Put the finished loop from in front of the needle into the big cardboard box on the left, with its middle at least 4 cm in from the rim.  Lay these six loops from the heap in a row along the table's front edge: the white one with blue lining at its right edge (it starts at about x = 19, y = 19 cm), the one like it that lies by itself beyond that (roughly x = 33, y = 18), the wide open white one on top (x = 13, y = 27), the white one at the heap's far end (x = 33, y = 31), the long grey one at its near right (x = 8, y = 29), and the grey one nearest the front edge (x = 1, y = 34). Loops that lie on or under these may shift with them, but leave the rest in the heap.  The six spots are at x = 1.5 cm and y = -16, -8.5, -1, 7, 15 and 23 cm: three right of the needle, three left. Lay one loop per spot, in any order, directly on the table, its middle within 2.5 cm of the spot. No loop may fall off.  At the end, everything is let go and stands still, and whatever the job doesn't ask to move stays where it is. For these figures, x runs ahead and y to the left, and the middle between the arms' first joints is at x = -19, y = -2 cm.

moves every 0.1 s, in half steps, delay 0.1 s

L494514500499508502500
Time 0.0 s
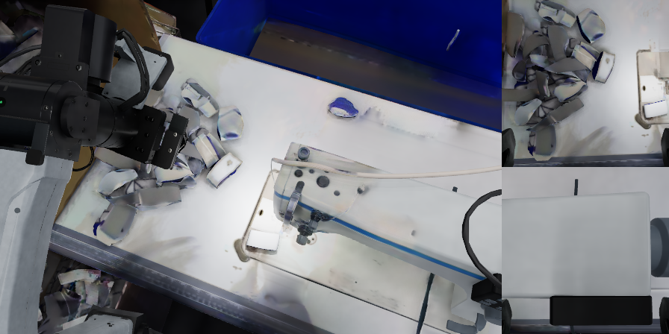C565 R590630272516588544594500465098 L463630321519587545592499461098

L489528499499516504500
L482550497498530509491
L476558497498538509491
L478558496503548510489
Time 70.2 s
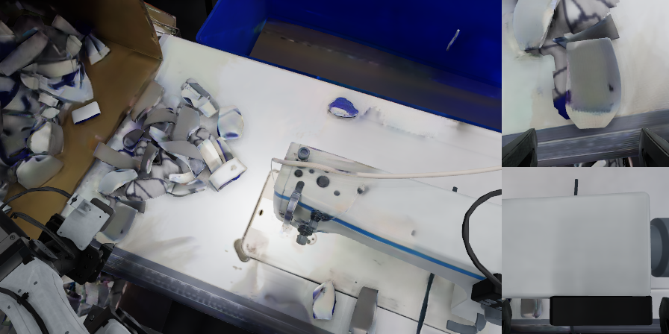C565 R590630272516588544594500465098 L427690299513584553585518450069

hold
L504514507501498498500
L510528514505496496500
L513538521507496496500
L506534534510496499500
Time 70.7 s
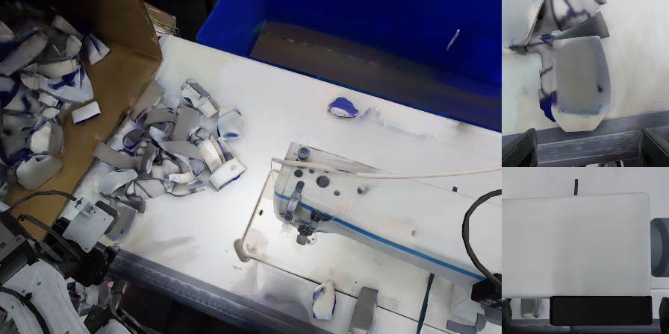C565 R590630272516588544594500465098 L431695298517584551585513450069

L493522540512496505500
L487516541512494507500
L484514538511494507500
L484514536511494507500
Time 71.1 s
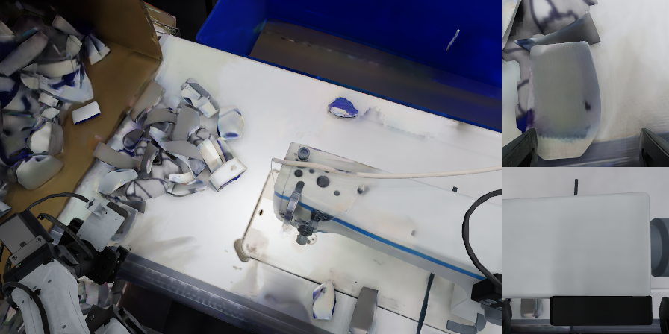C565 R590630272516588544594500465098 L433699301518583553586513450069

L483516534509496508500
L485516532507496508500
L485512526504496507500
L484506517502496508500
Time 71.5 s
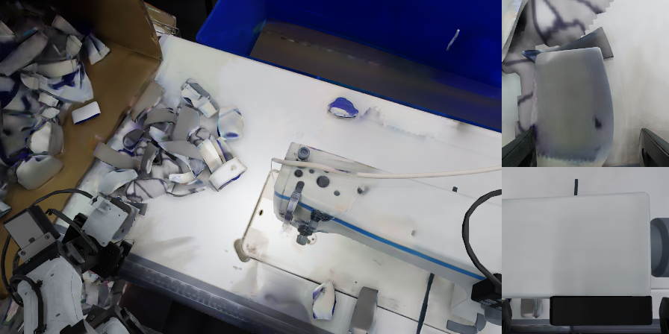C565 R590630272516588544594500465098 L433702305519582554586513450069

L479500515503494510500
L481498512503496510500
L481500512503496510495
L482500510503496510495
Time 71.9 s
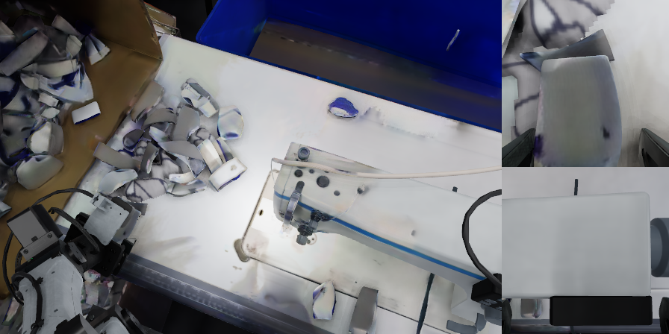C565 R590630272516588544594500465098 L433702305518581555586514451067

L484500509502498508494
L489502505500498506494
L494502502499498504494
L496500501501500502494
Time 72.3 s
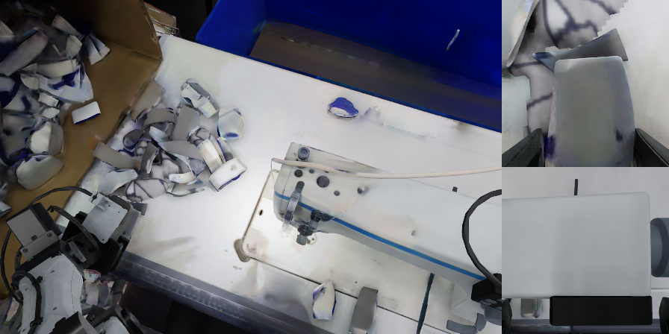C565 R590630272516588544594500465098 L431703307515581556586517452058

L498500499500500500494
L499500498500500500494
L502500499500500500494
L502500499500500500494
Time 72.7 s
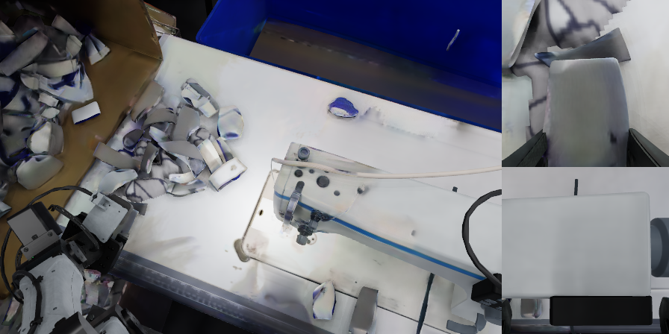C565 R590630272516588544594500465098 L431703307515581556586517452050

L499500498500500500494
L499500498500500500495
L500500500500500500495
L497494489500500500507
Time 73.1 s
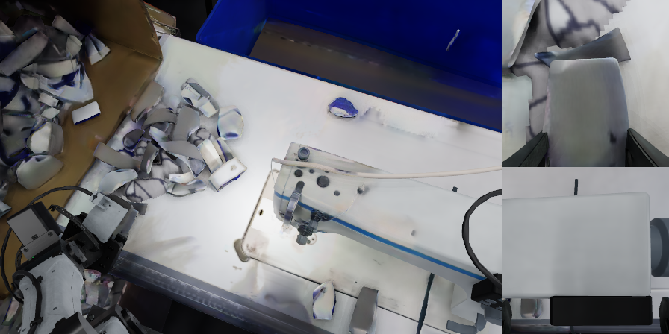C565 R590630272516588544594500465098 L431703307515581556586517452050

L490488480
L492464473
L501442470
L511424480501506498500
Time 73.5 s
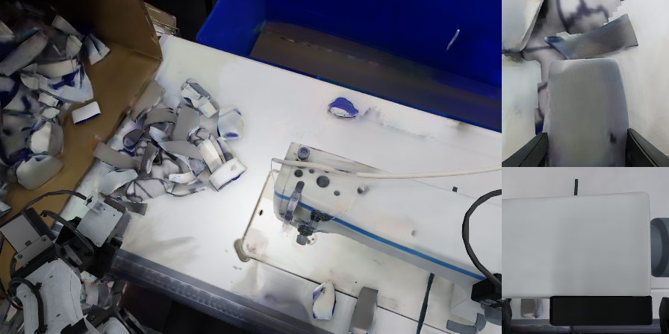C565 R590630272516588544594500465098 L429700303511582556587519455050

L514420485503508495500
L519446488500508492500
L520470490498506488500
L520484492498504488500
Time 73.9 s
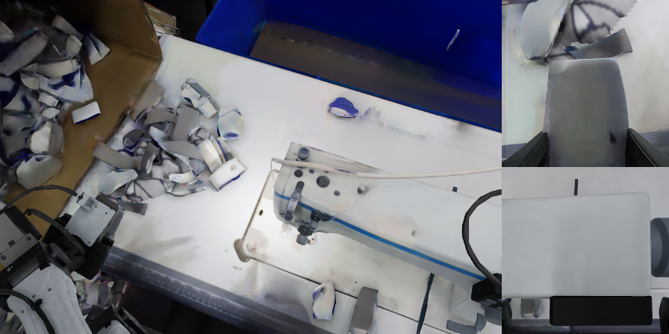C565 R590630272516588544594500465098 L428692302510582557586521454050

L514484498502504491500
L509480503505504494500
L506480506505504496500
L504482507505502496500
